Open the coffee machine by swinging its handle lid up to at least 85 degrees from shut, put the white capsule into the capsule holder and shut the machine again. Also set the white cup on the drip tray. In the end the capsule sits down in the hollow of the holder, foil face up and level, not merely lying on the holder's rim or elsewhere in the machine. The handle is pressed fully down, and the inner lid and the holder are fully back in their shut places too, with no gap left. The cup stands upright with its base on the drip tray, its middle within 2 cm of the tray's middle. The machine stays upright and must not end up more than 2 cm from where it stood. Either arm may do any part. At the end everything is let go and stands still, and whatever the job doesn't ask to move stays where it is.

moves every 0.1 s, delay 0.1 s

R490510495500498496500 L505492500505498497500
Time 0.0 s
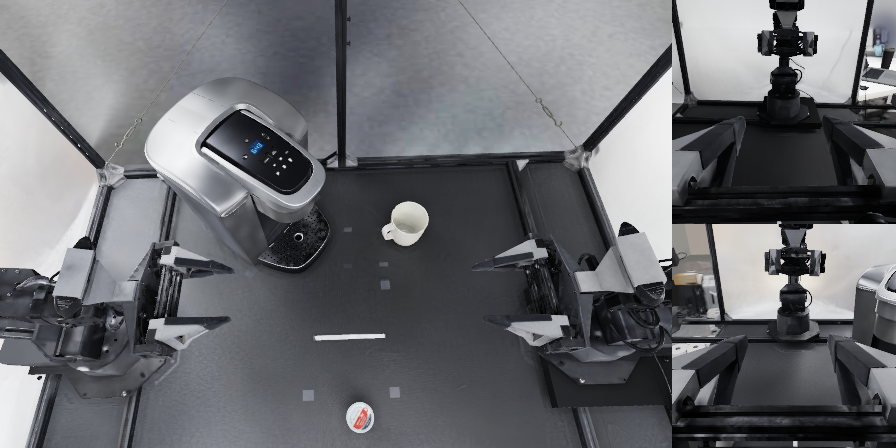C564 R542624290400493496496501600061 L462624290600491503503496400060

R480521489500496492500 L509484501510496494500
R477522487500496492500 L511483500509497493500
R477520485500495493500 L511479502509496492500
R476519484500495493500 L512479505511493493500
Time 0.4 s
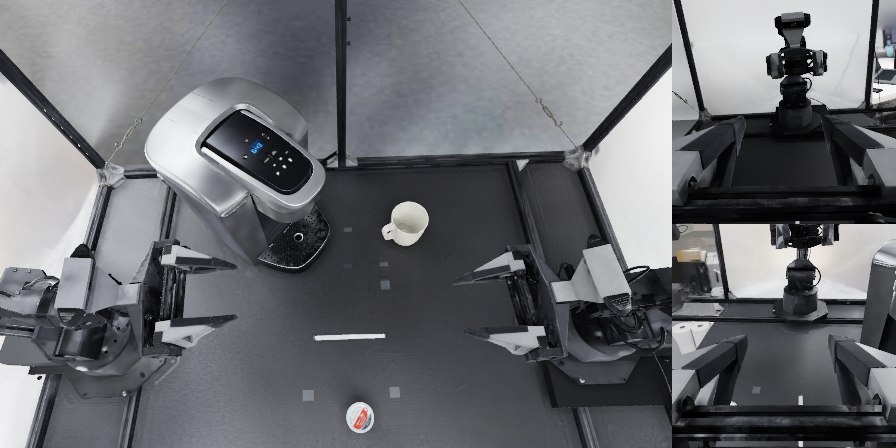C564 R536633286400504491491500600061 L464620291599485507508509401060

R478518485500496494500 L511481505511493494500
R479519484500496494500 L510483505509492495500
R479521482500495494500 L510484508510491495500
R481519484500496494500 L509486506509492496500
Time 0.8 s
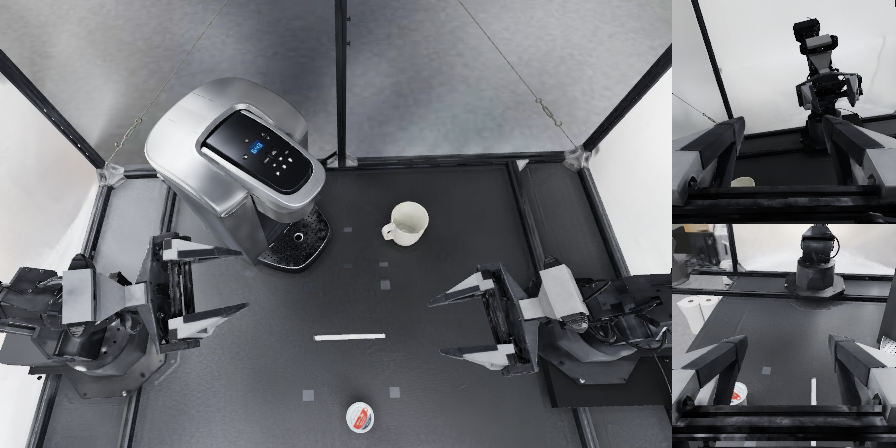C564 R529644281402516486486500599061 L468616294597479514519523405060

R483520484500496494500 L509488507509490497500
R483523482500495494500 L509490508510489498500
R485521483501496495500 L508491508508490499500
R486521483501496495500 L507492509508490500500
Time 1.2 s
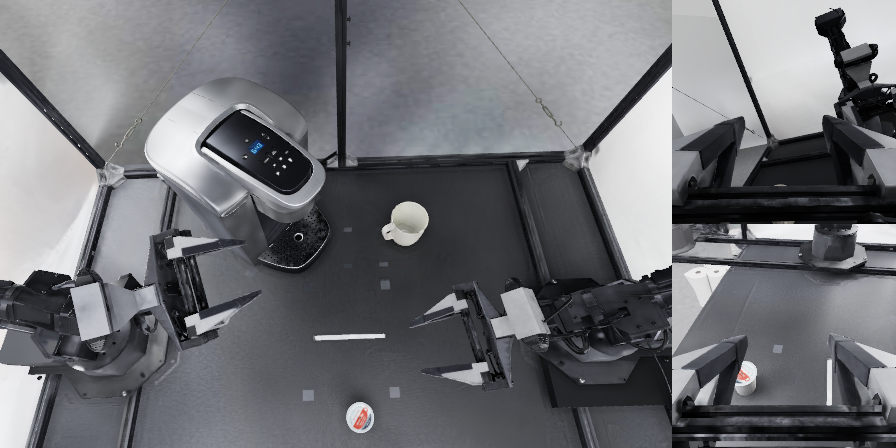C564 R524655276405526482482501598061 L470614297594477524531535412060

R486524482501496495500 L507493510509489501500
R488522484501496495500 L506493508508490500500
R489523483501496496500 L505495508507490501500
R489525483501496496500 L505497508508489502500
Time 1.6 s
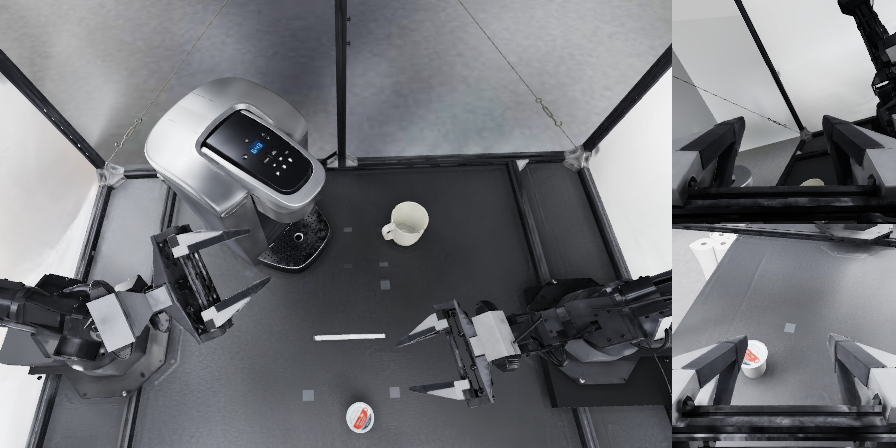C564 R521666270409535479477500597061 L472614301591477534541546421060

R491523483501496496500 L504497507507490503500
R493524483501496495500 L504498507507490504500
R494527482501496495500 L503498508508489504500
R495525484501496496500 L502499507507490504500
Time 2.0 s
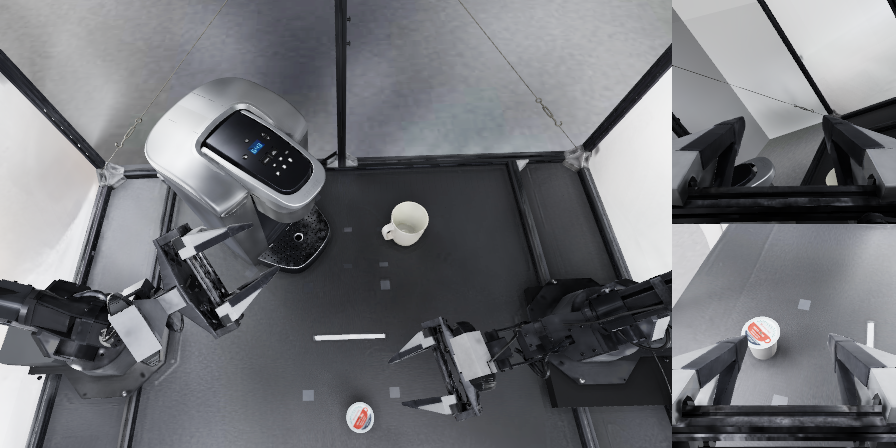C564 R520678265414544476473500596061 L474616304587479544547558433060

R496525484501496496500 L502499506506490504500
R497527484502496496500 L502501507507490505500
R498524484501496496500 L502501505506491505500
R497511489 L501503506507490507500
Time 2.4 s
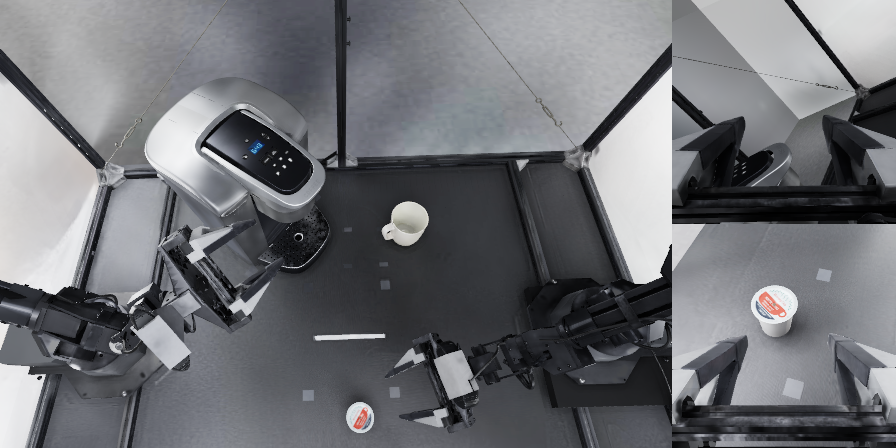C564 R520690260419552473469500595061 L474619307583483553549568445060

R496499494 L500504507508488509500
R496494496 L499506507509488511500
R496493497 L499507507509488511500
R496492497 L498508506509488512500
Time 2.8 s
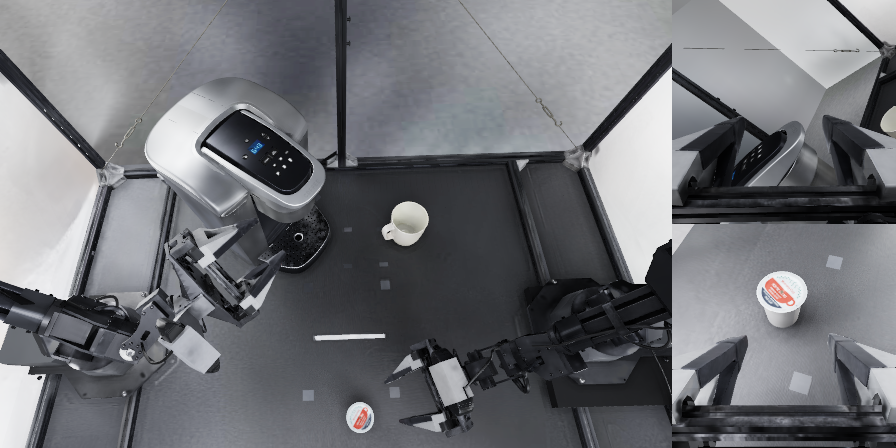C564 R520692260420553473468499595061 L474623310576488564544581462060

R496492497 L497507505509488513500
R497493498 L496509504508488513500
R498494498 L496509503507489513500
R499495499 L496508502507490513500
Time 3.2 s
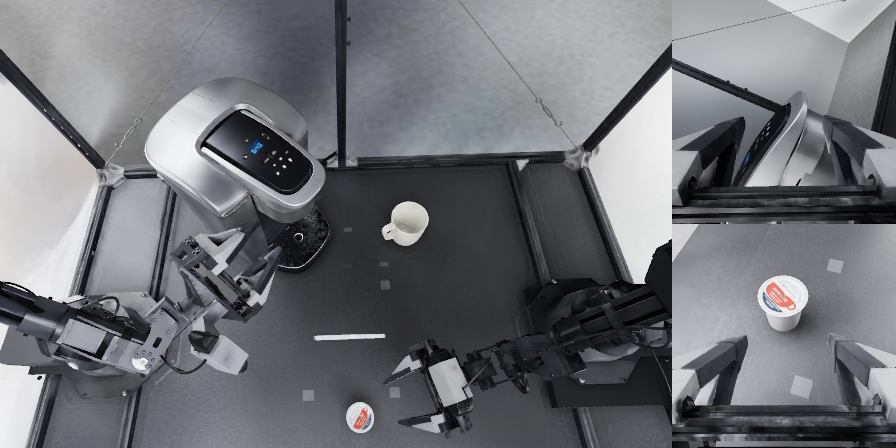C564 R519691259419552472468500595061 L473628313567495574531592478060

R500497499 L496506501505492511500
R500497499 L496503500504494509500
R500499500 L498499499502497504500
L498499499502497503500
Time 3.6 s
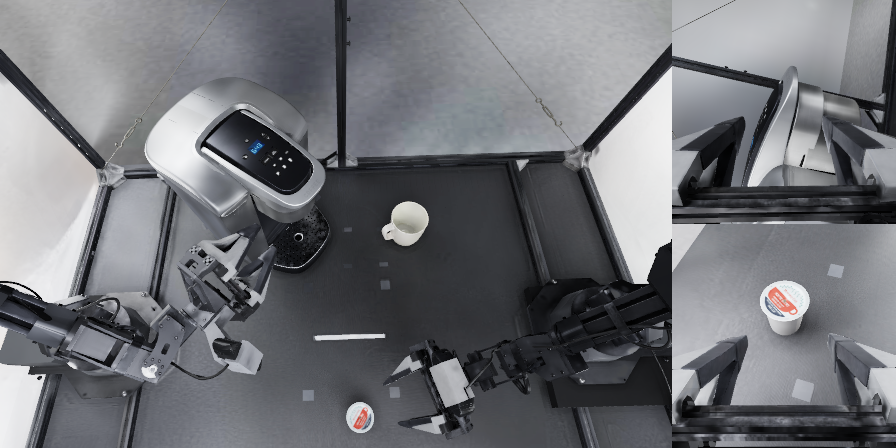C564 R519690259419551472468500595061 L471632314561500579519597486060

L498500499503497505500
L498501498503496506500
L498501498503496506500
L499499498502498503500
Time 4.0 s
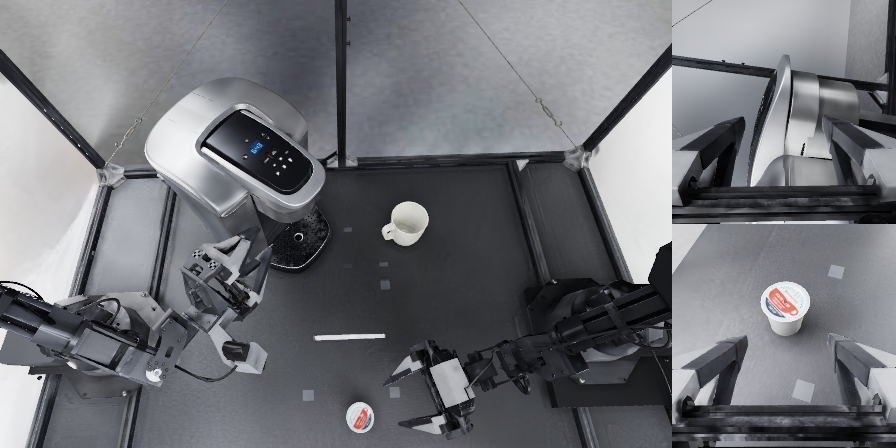C564 R519690259419551472467500595061 L470634314556502583510599491060

L500496498
L501494498
L501494498
L501494498
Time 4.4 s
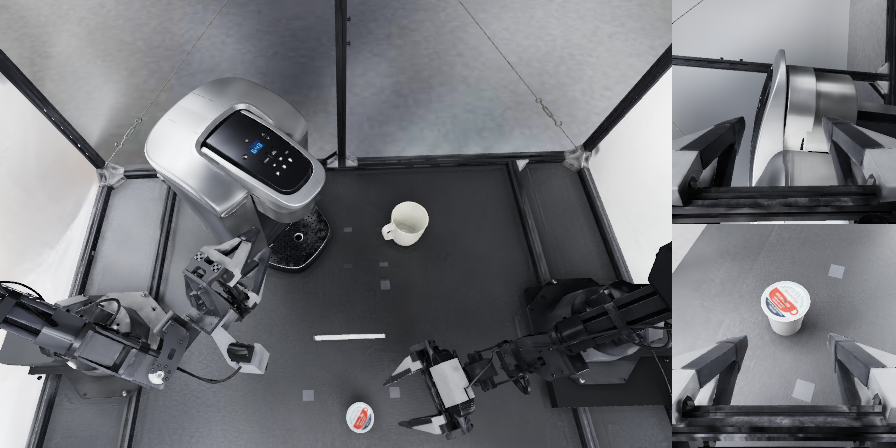C564 R519690259419551472467500595061 L470635314555502583509599492060

L501494498
L501494498
L501495498
L500496499
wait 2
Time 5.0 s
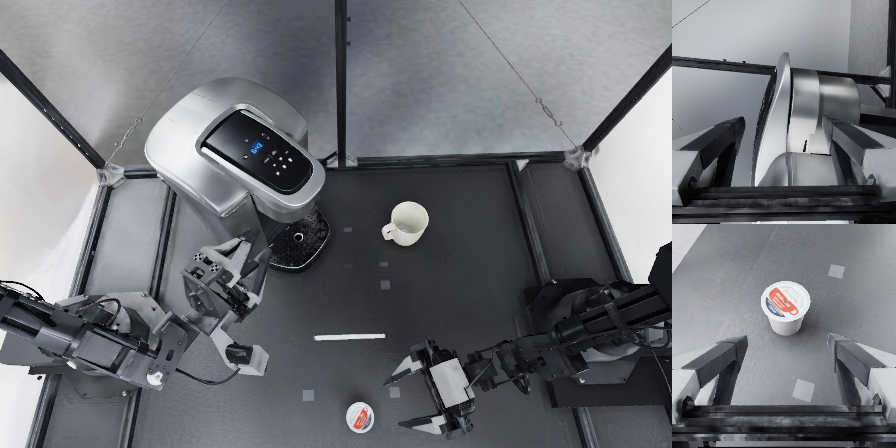C564 R519690259419551472467500595061 L470634314556502583510599492060

hold
hold
hold
R492509497 L509501507500500500476
R484517494 L518501514500499500476
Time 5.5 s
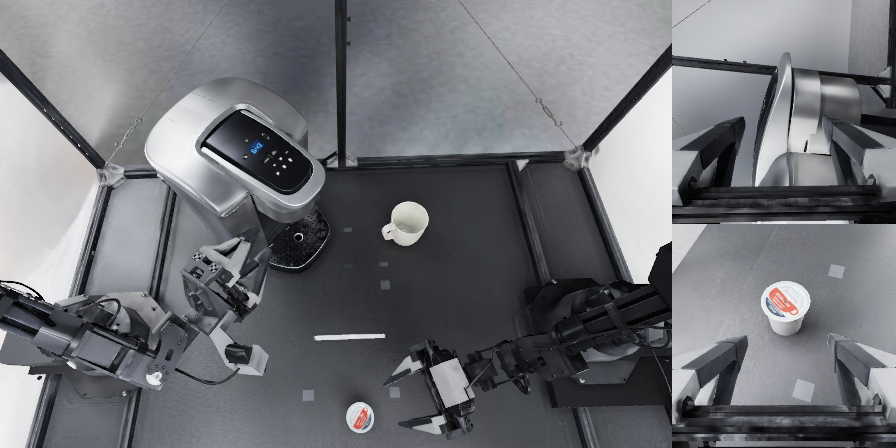C564 R518690258418550472467500595061 L471633313557501582510599492050

R479523492501500500500 L522503521500498500486
R479523492 L522503523
R480519492 L520504522
R481515491 L518503521
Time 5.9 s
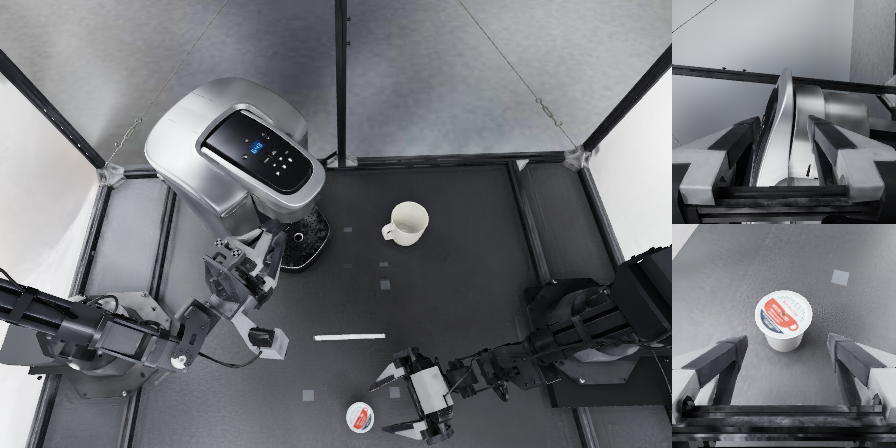C564 R510697256418550473468500595061 L478633320556501583510599492037

R482511492 L515503521
R483508492 L513502520
R487506493 L513503520
R490505494 L513501520
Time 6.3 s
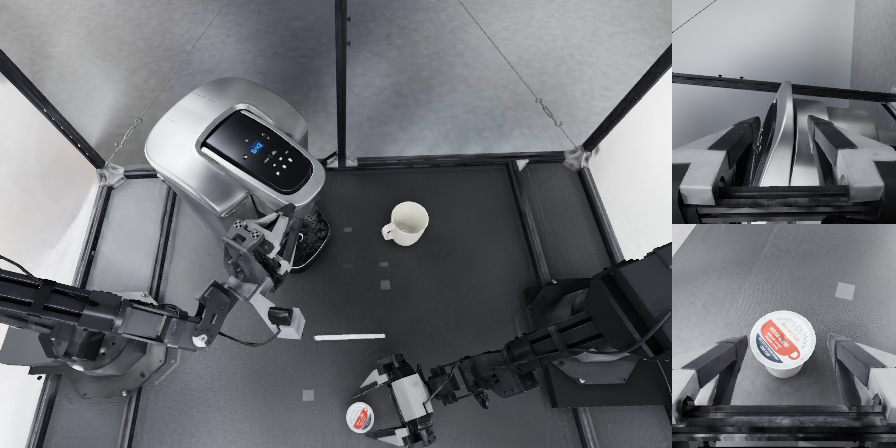C564 R504698254418550473468500595061 L483634327556501583510599493037

R495505496 L512502519
R498504497 L511502519
R501504497501499499480 L508502516
R501504498501499499480 L506502513
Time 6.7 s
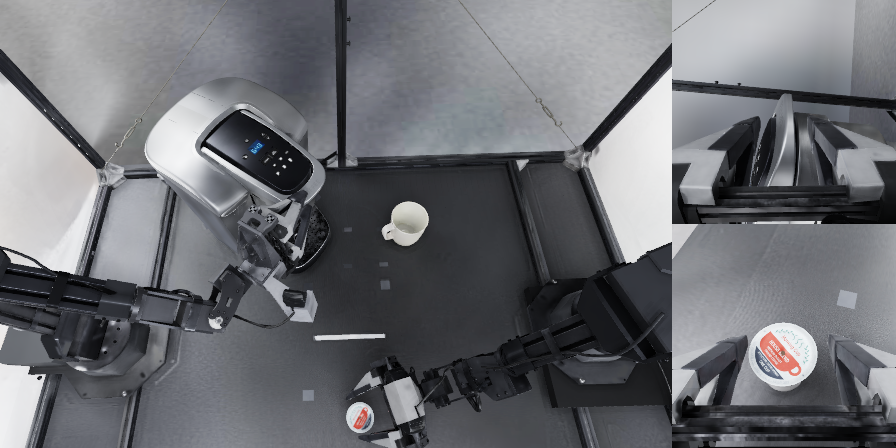C564 R502698253418550473468500595053 L487634332556501583510599493037

R502504498501499499489 L503502509499499499492
R501504498501499500492 L502502506499499499492
R502501498501499499492 L500502505499499499495
R502499498501499499492 L500501503
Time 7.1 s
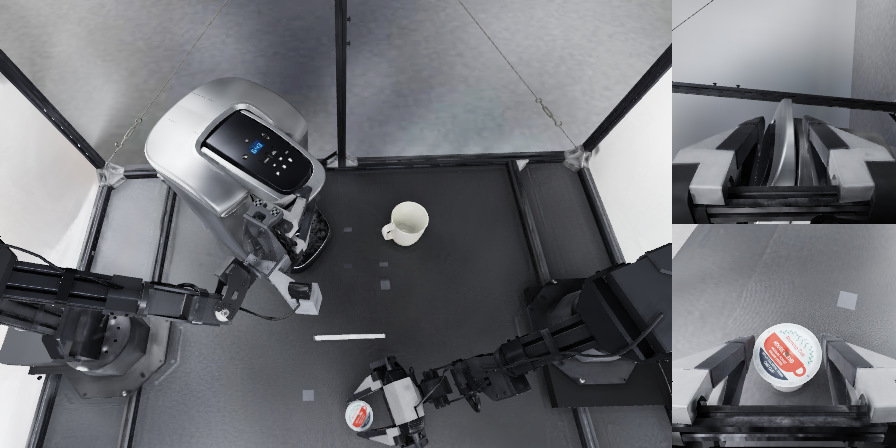C564 R502698253418550473468499595049 L488634334556500583510599493029

R502487499 L500501504
R502478498 L499501504
R500478498 L499502503
R501478498 L499501502
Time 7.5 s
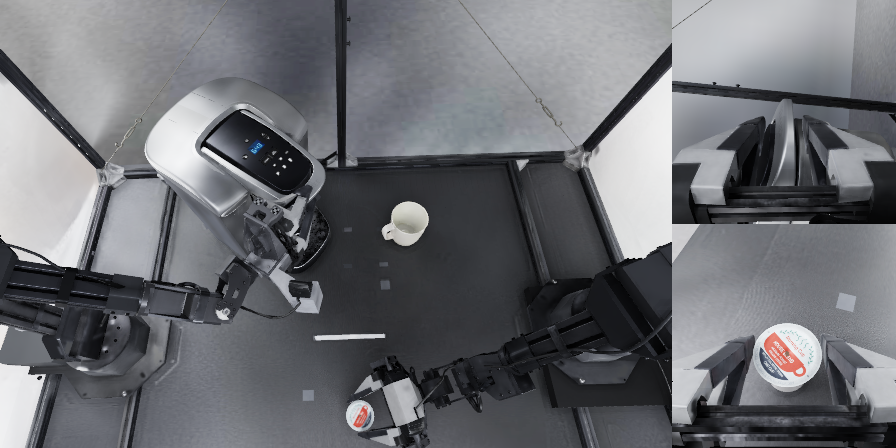C564 R502695253419552473468499595049 L488634334555501583511599492029

R500478497 L500501500
R500478497
R501481498
R500482497
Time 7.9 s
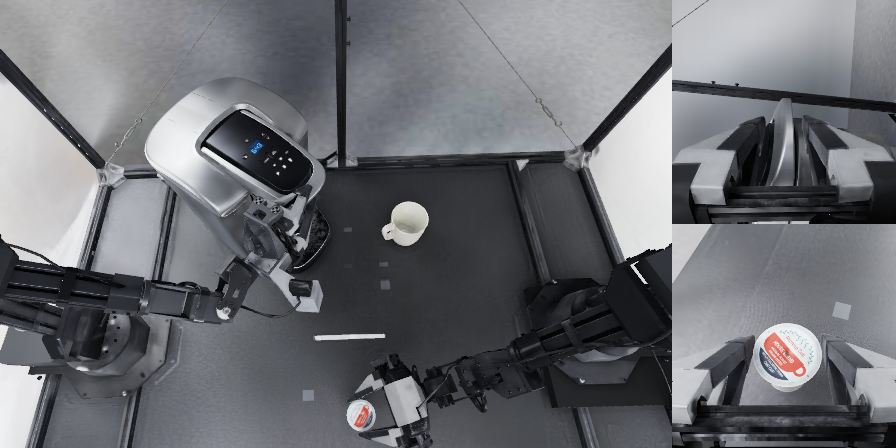C564 R503691253419552473468499595049 L488634335555501583511599492029

R500483497
R500483497
R500483497
R499485497
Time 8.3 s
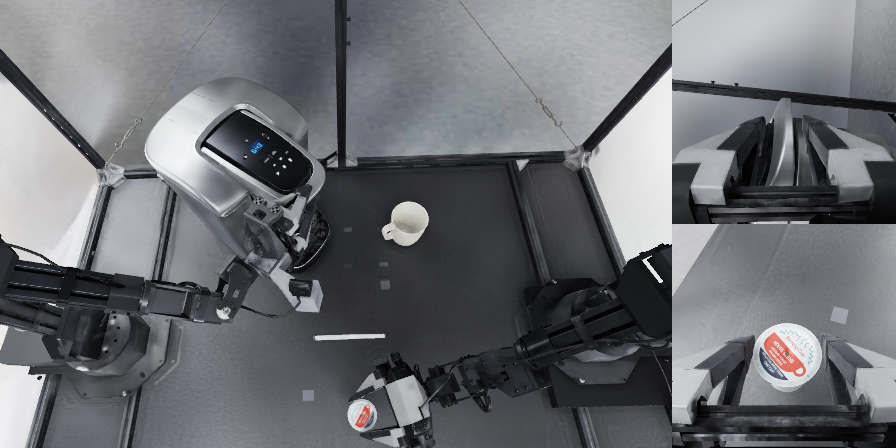C564 R503688253419552473468499595049 L488634335555501583511599492029

R499487497
R498490497
R499491497
R499491497
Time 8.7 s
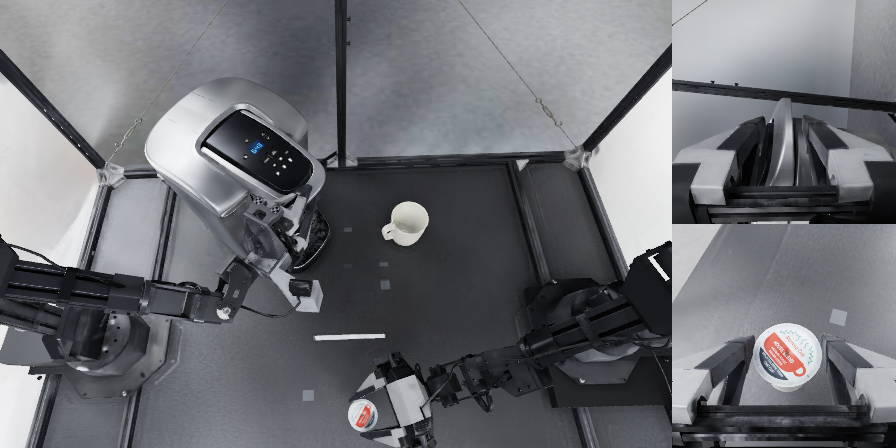C564 R503687253419552473468499595049 L488634335555501583511599492029

R499491497
R499493498
R499496498
R499498499
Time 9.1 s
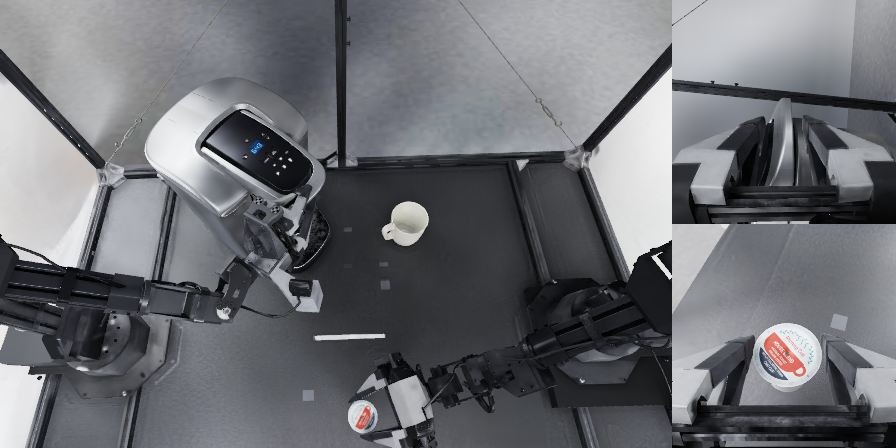C564 R503685253419551472467499595049 L488634335555501583511599492029

hold
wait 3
R493489514499505505490 L498490501496500493500
R486476527497510510490 L496480503492500487500
R484471537497514512490 L493474504490501483500
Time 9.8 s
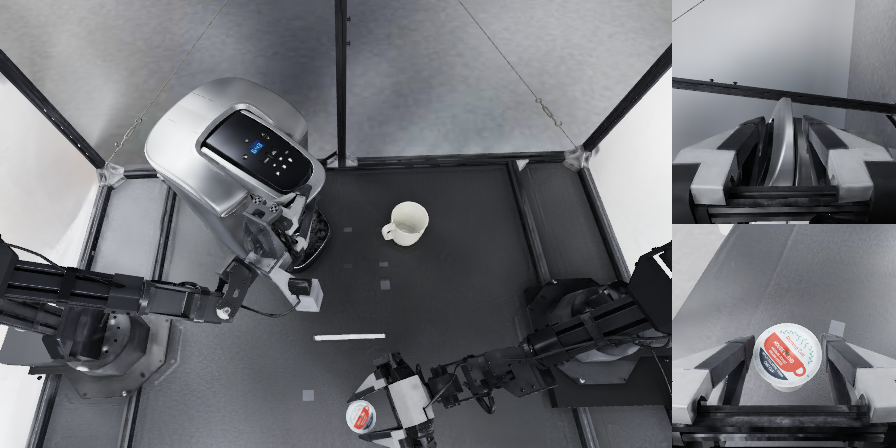C564 R501681254415546474470499595049 L487632335555501584517598488029

R486474541497514511490 L492472505490501483500
R491481534498512508490 L492475505492500486500
R494483534499511507490 L490475507493500486500
R495483536499512507490 L487475509492500484500
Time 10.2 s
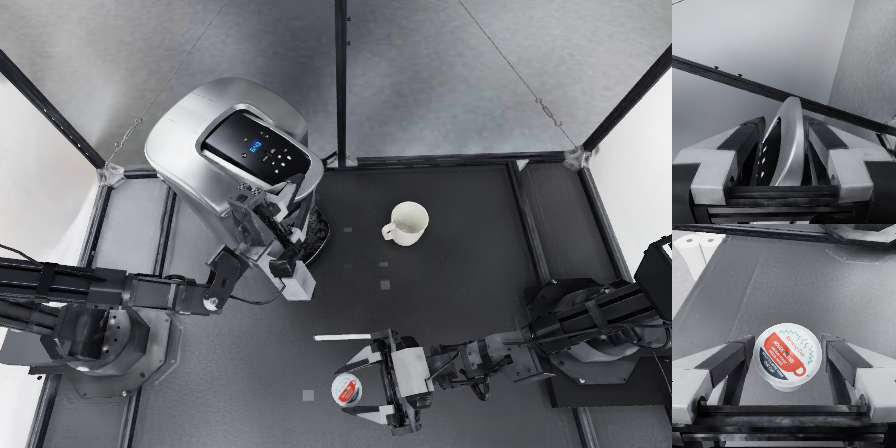C564 R495671265407534486484499599049 L485627336556501583533592477029

R497485533499511506490 L488476509493499486500
R499486537500512506490 L486478511493499486500
R501486539501513507490 L484479513492499485500
R501488535500512506490 L485481512494499486500
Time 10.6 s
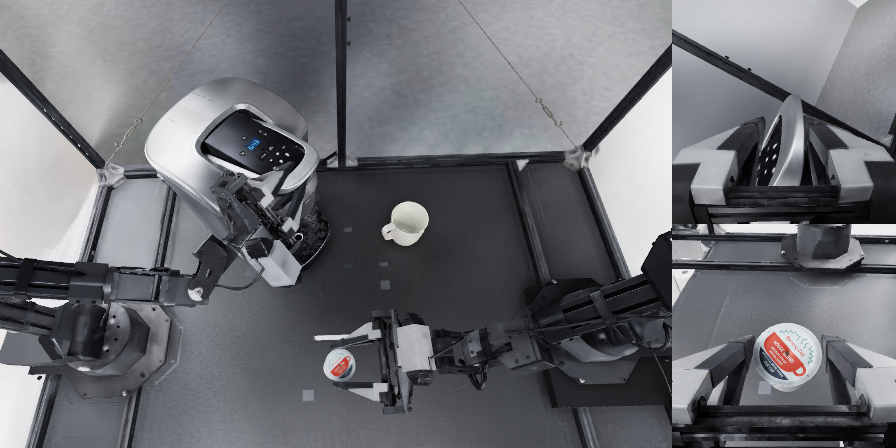C564 R493663275403524498497499600049 L482620338557499582548582467029

R503488537500512505490 L484482513494499487500
R505487539501513505490 L482484514493499486500
R505488537501512505490 L483488513493499489500
R507489537501512505490 L482489514493499489500
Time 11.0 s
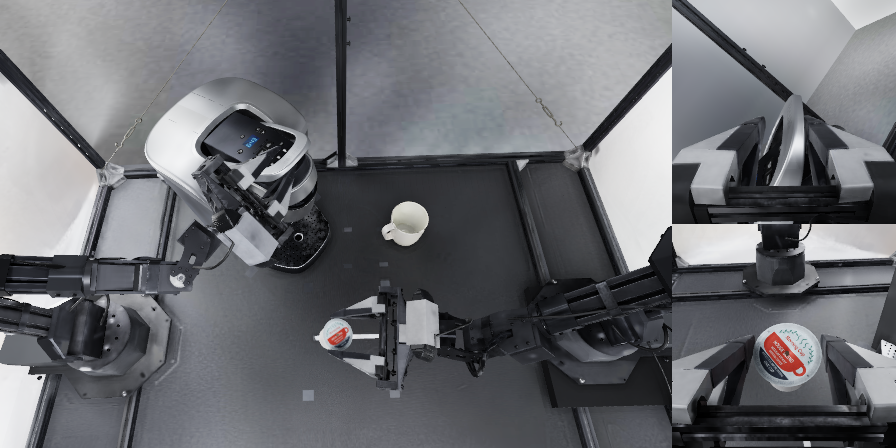C564 R493657287402515511511499599049 L478615341557497582561569461029

R509488539501513505490 L482489514493499487500
R508490536501512505490 L484491513494499489500
R510490536501513504490 L483492513494499489500
R513490539501514504490 L481493513492500488500
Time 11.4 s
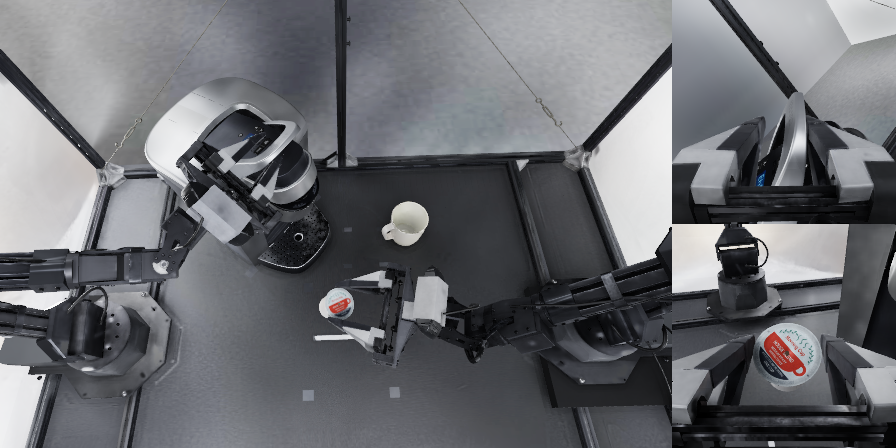C564 R494651298403507525525499597049 L473611344557496582570555455029

R512491535501512504490 L483493513493500489500
R514492537502513504490 L483495513493500489500
R516492538502514503490 L482497513493500488500
R515493534502513503490 L483499512494500490500
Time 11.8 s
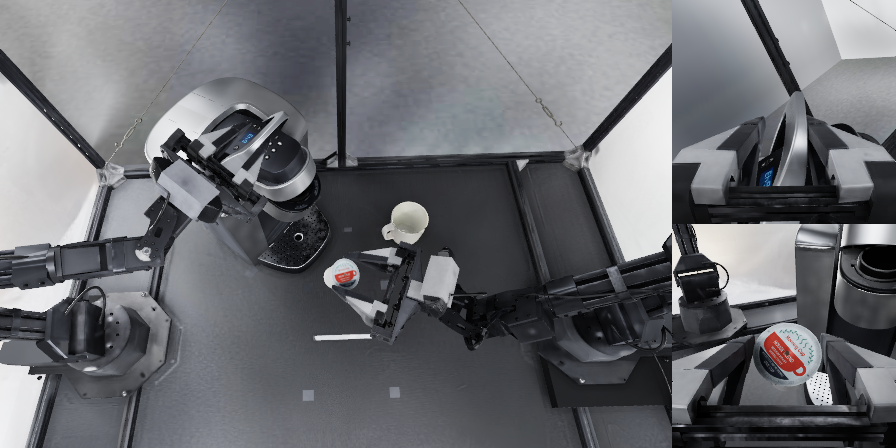C564 R498645309408500539539500592049 L468609348557494582578537449029

R518494535502513503490 L482499512494500490500
R520493536502514503490 L482501513493500489500
R519494533501513502490 L484501512494500490500
R513501522500508500490 L482504513493500489500
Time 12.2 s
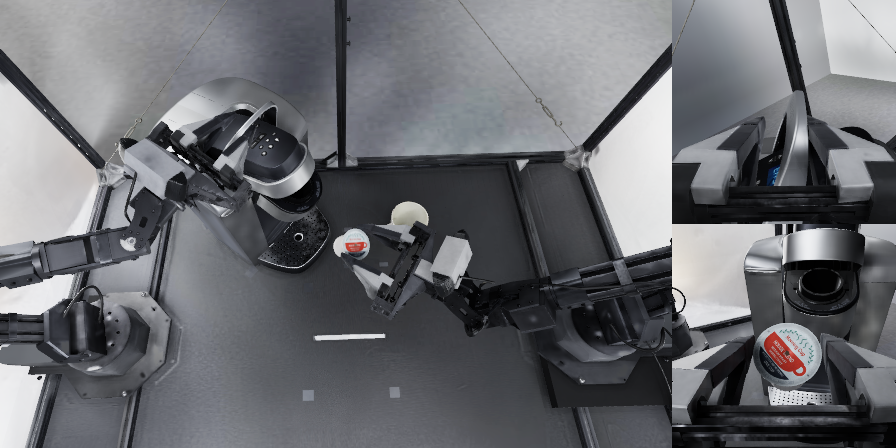C564 R503640320415494553553501585049 L462607351556492582582519446029

R507506511500504498490 L479504515491501486500
R504507505 L484505511494500491500
R503506503 L485507511495500493500
R502507503 L488508509495501493500
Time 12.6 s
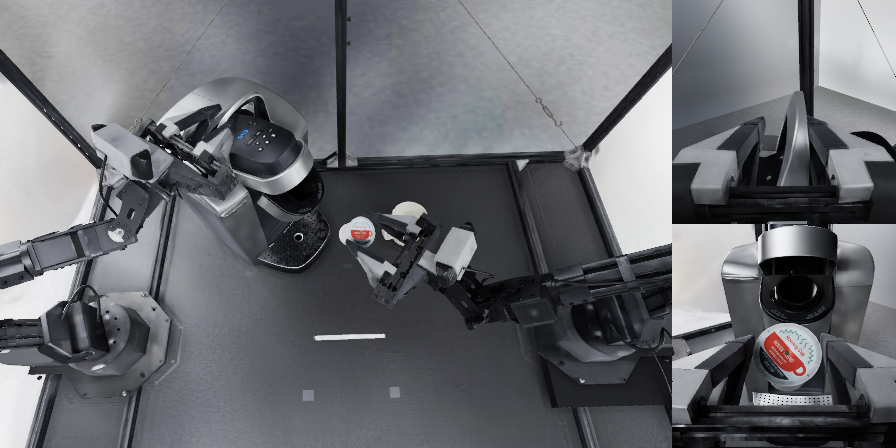C564 R504640322417495555555501583049 L457608355556491582583501444029

R502506503 L486509511494500493500
R502506503 L489507508497500496500
R501504503 L492508506497500497500
R501504501 L493509506497500498500
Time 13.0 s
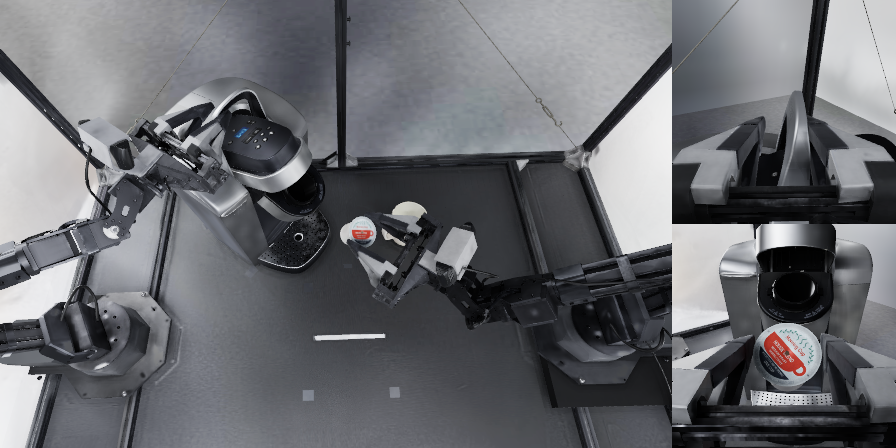C564 R504640323417495556556501583049 L453608357556489582581489443029

R500503500 L492509506497500497500
R500503500 L492509507497500497500
L491509507497500497500
L492510506497499498500
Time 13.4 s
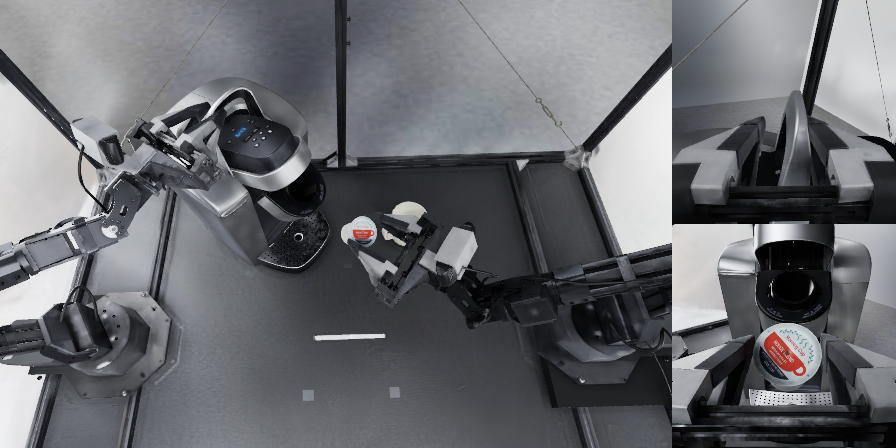C564 R504641323417495556556500583049 L451609359556488582579480442029

L494509505
L498507502
L499507502
L498506502
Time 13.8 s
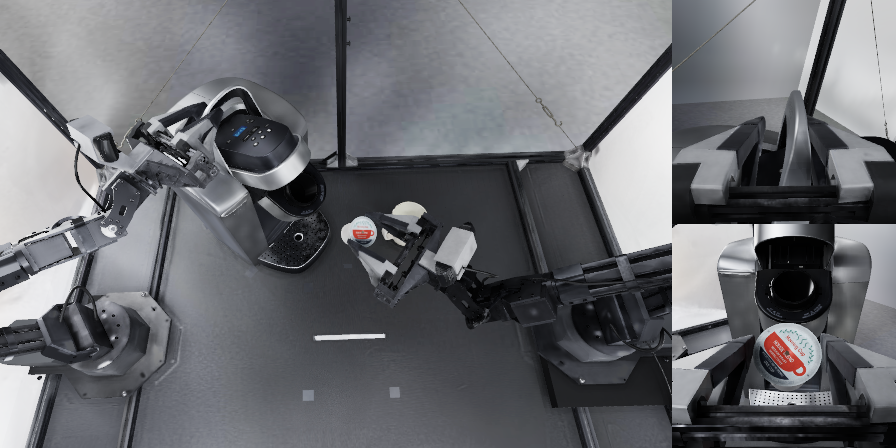C564 R504641323417496556556500583049 L450610359556488582579478443029

L499507502
L499506502
L499505502
L500504501
L500503501
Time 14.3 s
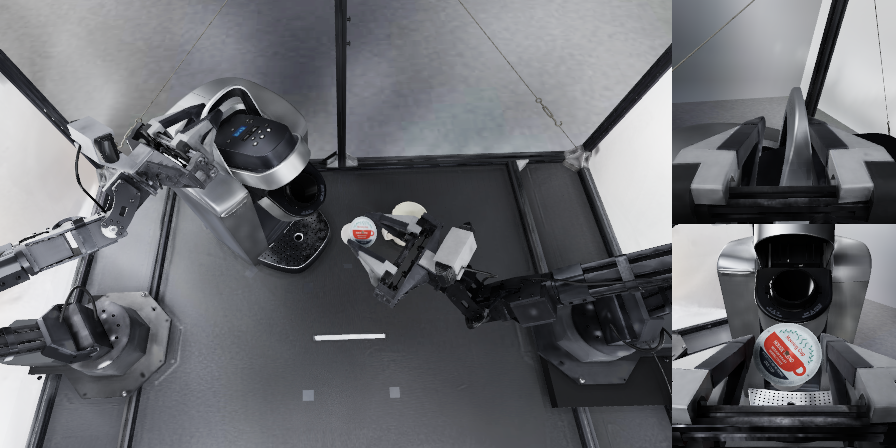C564 R504641323417496556556500583049 L449611360555489583580478444029

hold
hold
hold
hold
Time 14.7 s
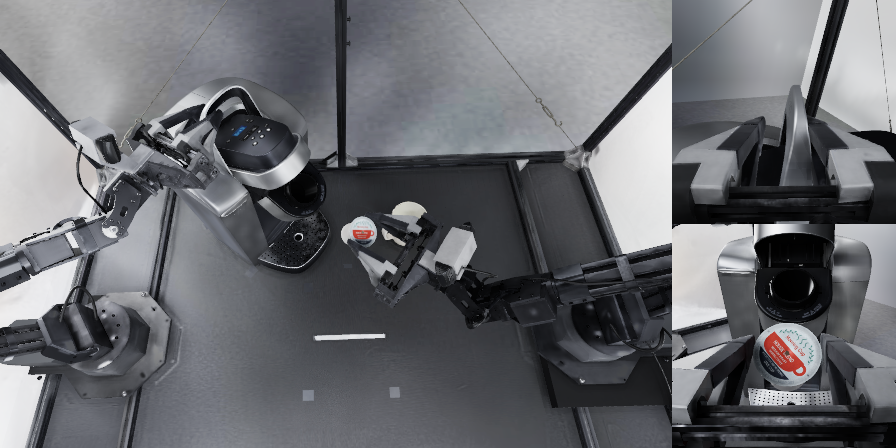C564 R504641323417496556556500583049 L450612360555490583580479444029

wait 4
R491488508
R482474517
R475464525501500502490
R474460526501500503490
R474466521
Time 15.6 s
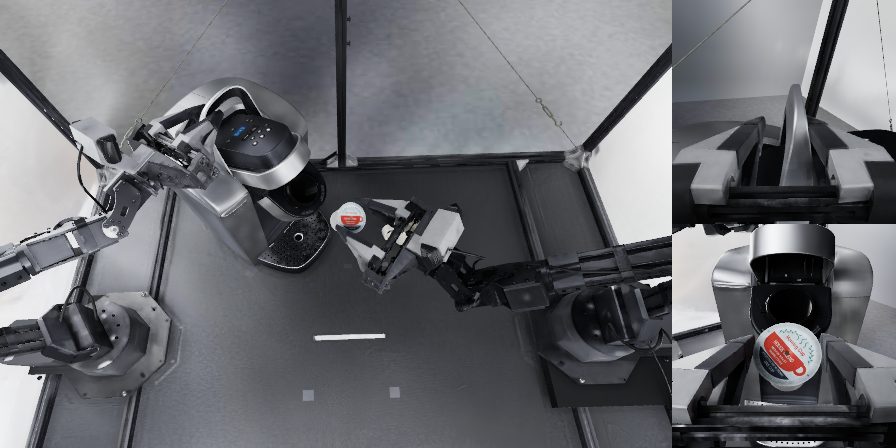C564 R498634329417496555555499583049 L450612360555490583580479444029

R474472518
R478480513
R483484511
R489488507
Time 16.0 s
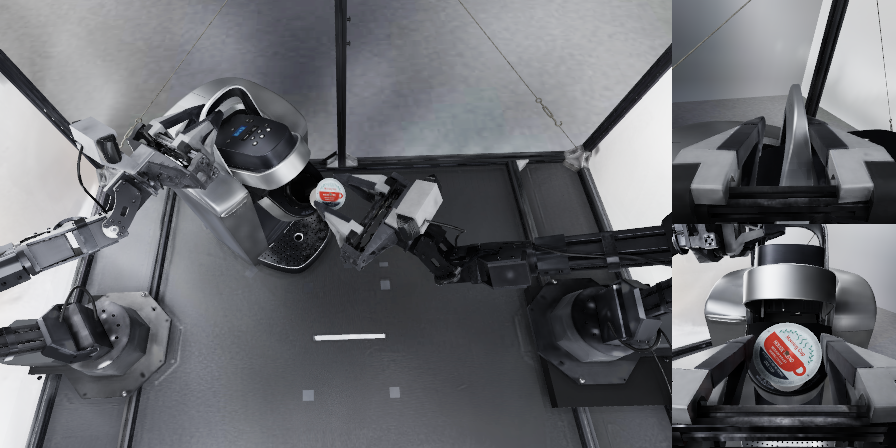C564 R490629334417497555555499583049 L450612360555490583580479444029

R492490505
R493493504
R493493504
R493495505500500503490
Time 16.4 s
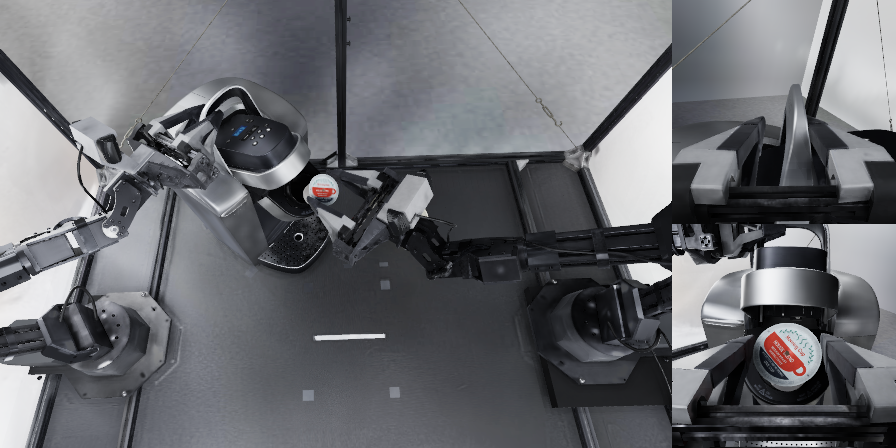C564 R488629335417497555555498583049 L450612360555490583580479444029

R493496505500500503490
R492498506
R491501507
R491506509
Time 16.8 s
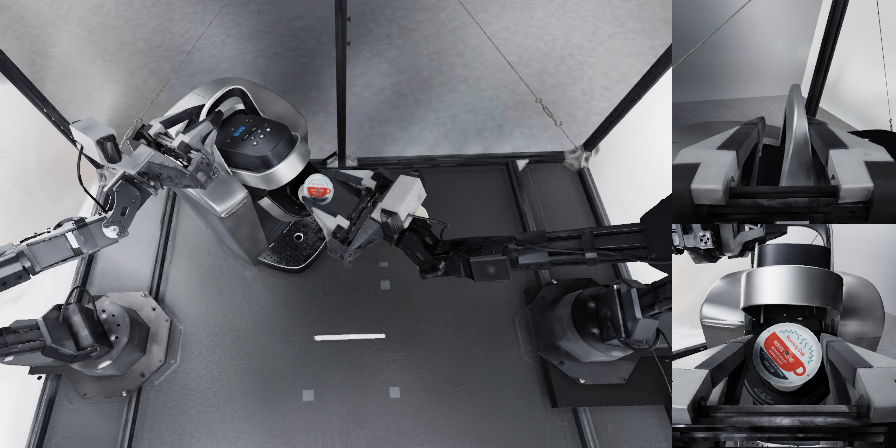C564 R486629336416494555555498584049 L450612360555490583580479444029

R492511510
R493513509
R493515508
R494511503
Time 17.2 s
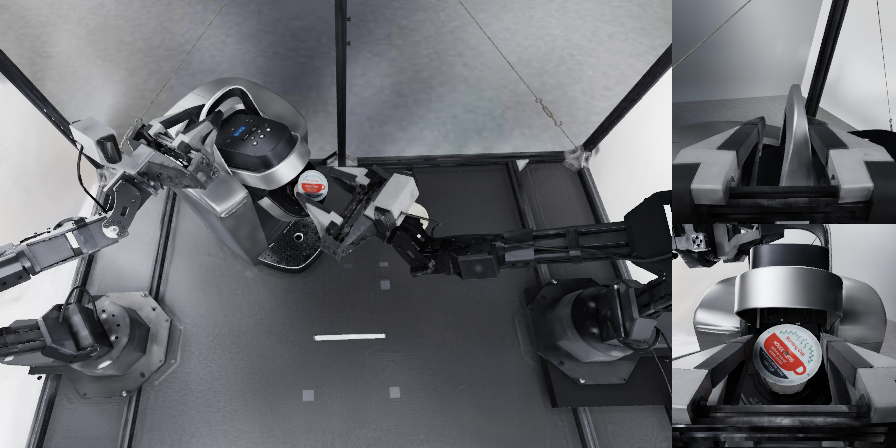C564 R484633339417494555555498583049 L450612360555490583580479444029

R497503501
R498499500
R498498501
R498498501499500501514
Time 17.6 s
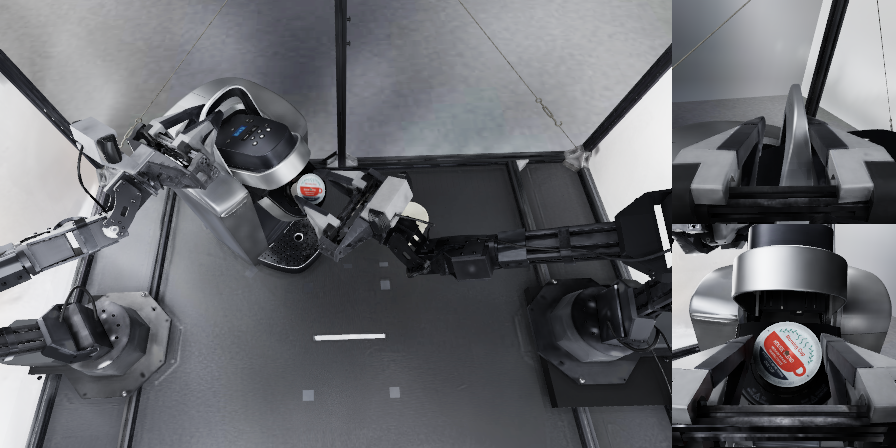C564 R483634339417495555555498583049 L450612360555490583580479444029

R499497501499500501512
R499496501499500502509
R499495500
R499494501
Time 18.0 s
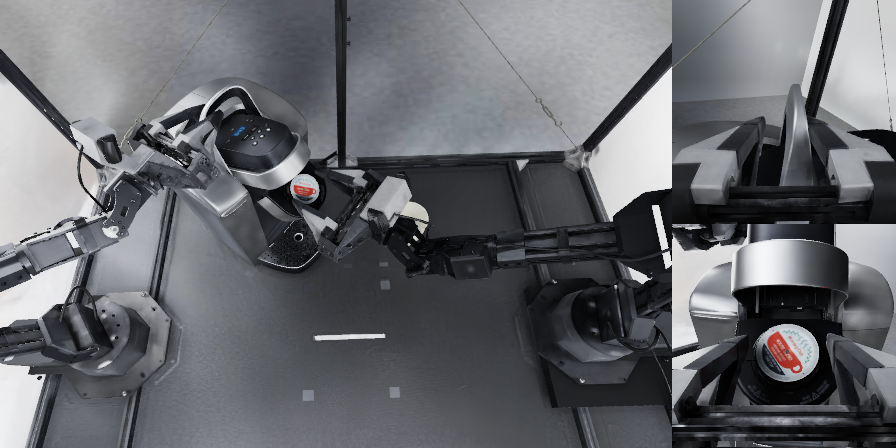C564 R483635339417495555555500583059 L450612360555490583580479444029

R500496500
R500497499
R501497499
R502498499
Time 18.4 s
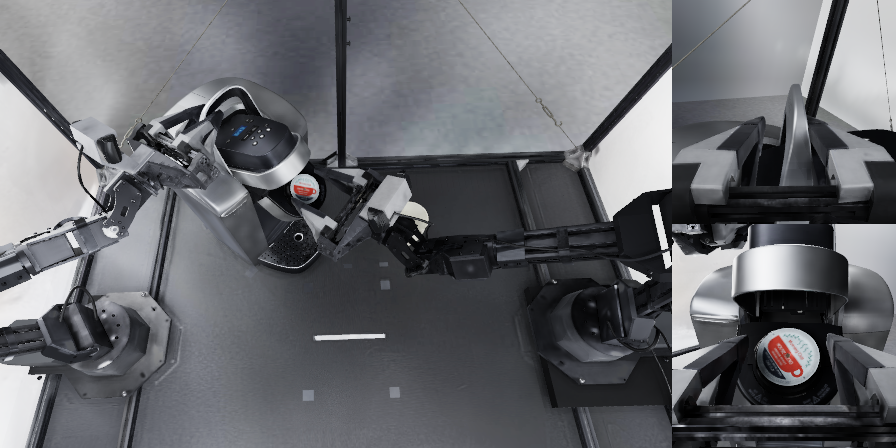C564 R483634339417495555555500583059 L450612360555490583580479444029

R508497495
R514496490
R522494485
R524494479
R522495478
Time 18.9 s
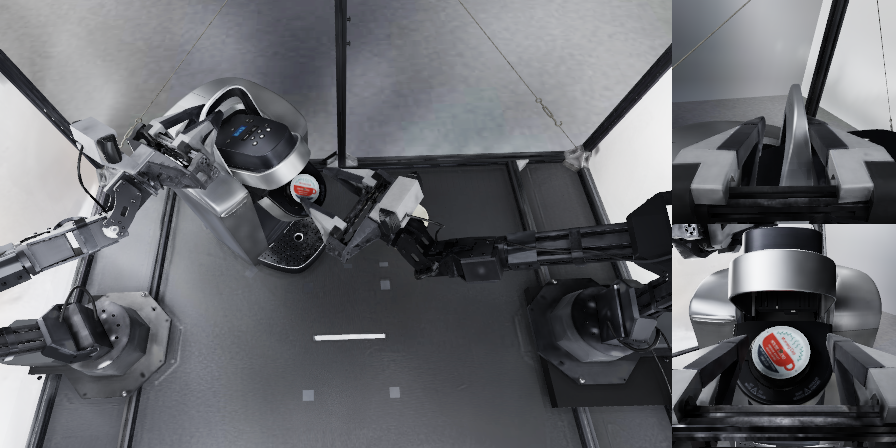C564 R489632337417494556556501583059 L450612360555490583580479444029

R519497481
R517499486
R515500488
R512500488
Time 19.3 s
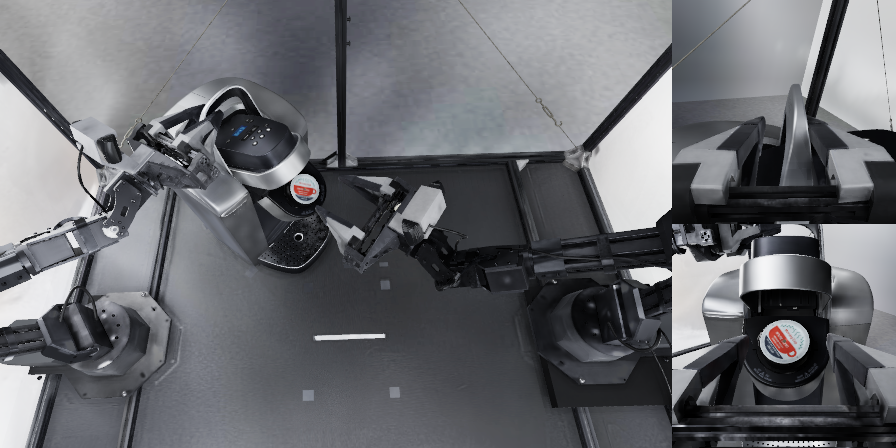C564 R494631333417494556556501583059 L450612360555490583580479444029

R510501489
R510502489
R510502491
R509502491
